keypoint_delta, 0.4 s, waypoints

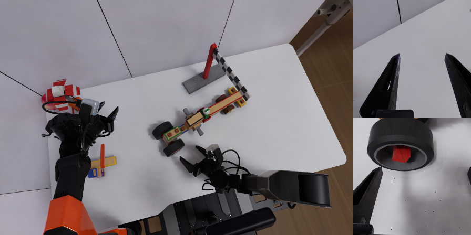R 50 771 77, -69 40 60, 71 52 48, 93. L -233 635 222, 28 49 82, 95 0 -32, 50. Camera 823, 0 96 28, 100 0 0

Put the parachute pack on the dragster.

R500500500497498498503502502 L395501514416453561399455499
